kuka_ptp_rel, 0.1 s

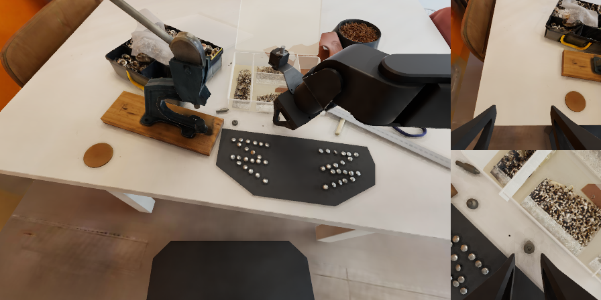R joints -72 40 93 -123 -76 -47 62, 499 -104 37, 29 23 -93, 60 -80 -1, 30. L joints -31 -57 54 123 77 -3 -72, 410 450 179, 73 -13 -67, -17 -99 1, 64. Torso joints 140. Base. Camera 218 23 383, 50 0 -87, 0 -100 0

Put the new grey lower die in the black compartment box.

R: PTP_REL {A1 0.16, A2 0.00, A3 0.00, A4 0.61, A5 0.17, A6 0.49, A7 -0.55}
R: GRIP(31.1)
